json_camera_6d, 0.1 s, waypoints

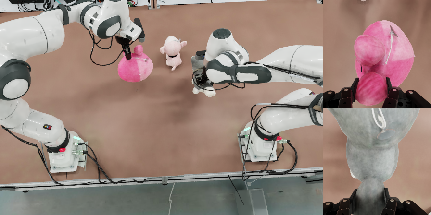R 233 -113 1153, 2 48 88, 99 -13 5, 48. L -177 -276 1144, 0 40 92, 29 88 -38, 50. Camera 1219, -1 -38 -92
{"right": {"position": [0.233, -0.113, 1.153], "rotation": [-0.143, -0.867, 0.478, 0.990, -0.133, 0.055], "gripper": 0.048}, "left": {"position": [-0.177, -0.276, 1.144], "rotation": [0.958, -0.264, 0.116, 0.288, 0.879, -0.381], "gripper": 0.050}}

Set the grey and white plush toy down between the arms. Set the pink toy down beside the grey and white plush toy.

{"right": {"position": [0.167, -0.080, 1.146], "rotation": [-0.152, -0.847, 0.510, 0.988, -0.120, 0.096], "gripper": 0.008}, "left": {"position": [-0.132, -0.256, 1.138], "rotation": [0.950, -0.292, 0.112, 0.312, 0.874, -0.373], "gripper": 0.010}}
